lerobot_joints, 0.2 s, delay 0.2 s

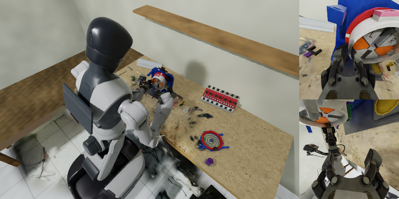R joints -74 -75 76 -104 -26 30 66, 434 -52 147, 38 68 -63, -10 -64 -76, 100. L joints 67 -79 -38 -77 32 42 34, 532 104 143, 99 10 -5, 11 -95 30, 8. Camera -269 -590 1164, 47 43 -77, 67 -74 0
{"right_j1.pos": -73.8, "right_j2.pos": -75.0, "right_j3.pos": 76.1, "right_j4.pos": -103.8, "right_j5.pos": -26.5, "right_j6.pos": 30.2, "right_j7.pos": 65.7, "right_grip.pos": 83, "left_j1.pos": 67.2, "left_j2.pos": -78.6, "left_j3.pos": -38.3, "left_j4.pos": -77.1, "left_j5.pos": 32.2, "left_j6.pos": 42.1, "left_j7.pos": 34.5, "left_grip.pos": 6}

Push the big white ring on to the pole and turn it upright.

{"right_j1.pos": -73.8, "right_j2.pos": -75.0, "right_j3.pos": 76.1, "right_j4.pos": -103.8, "right_j5.pos": -26.5, "right_j6.pos": 30.2, "right_j7.pos": 65.7, "right_grip.pos": 83, "left_j1.pos": 66.0, "left_j2.pos": -77.1, "left_j3.pos": -36.4, "left_j4.pos": -79.1, "left_j5.pos": 38.0, "left_j6.pos": 48.0, "left_j7.pos": 29.1, "left_grip.pos": 0}
